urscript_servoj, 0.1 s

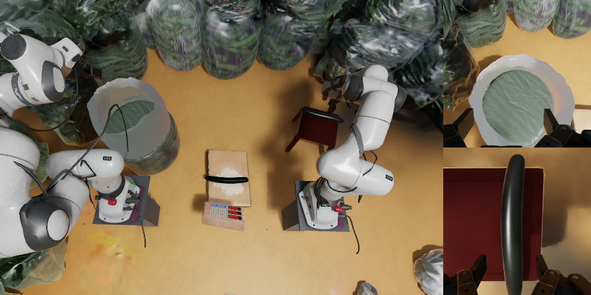R joints -19 64 -1 -87 -1 152 -93, 633 -704 352, 2 -3 -100, 96 -27 2, 67. L joints 5 -63 7 -161 1 126 7, 354 532 907, 50 -1 -87, 1 -100 2, 88. Camera -299 -1 1665, 43 0 -90, 3 -100 2
servoj([-0.3277, 1.1235, -0.0144, -1.5127, -0.0253, 2.6561, -1.6197]) # right
rq_move(62) # right
servoj([0.0816, -1.1016, 0.1166, -2.8023, 0.0184, 2.2077, 0.1273]) # left
rq_move(0) # left

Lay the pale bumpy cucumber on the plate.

servoj([-0.3307, 1.1181, 0.0060, -1.5088, -0.0173, 2.6242, -1.6222]) # right
rq_move(63) # right
